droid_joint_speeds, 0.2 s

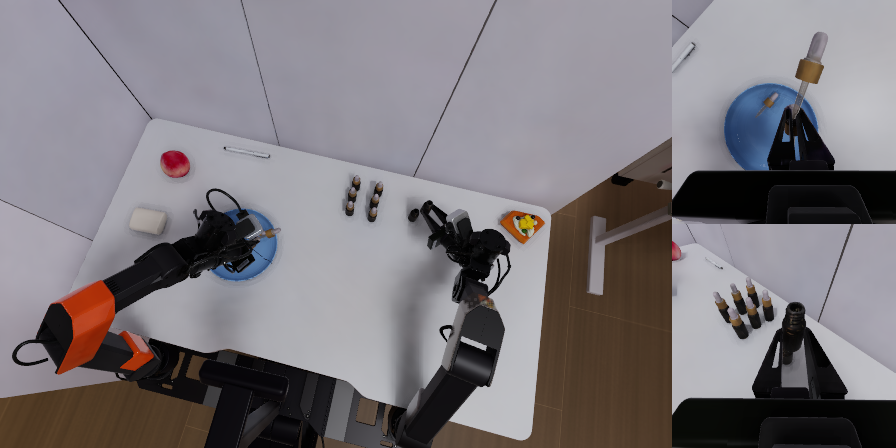R joints -8 121 -61 -43 51 -14, 506 -264 114, 69 69 -23, 71 -71 -1, 21. L joints -34 95 -71 25 1 12, 325 122 138, 50 -34 -80, -67 -74 -10, 5. Camera 131 -117 1021, 30 7 -95, 23 -97 0

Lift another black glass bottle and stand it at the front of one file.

[0.65, -0.32, 0.09, 0.14, -0.27, 0.08, 1.00, -0.29, -0.51, 0.56, -0.98, 0.03, -0.13, 1.00]
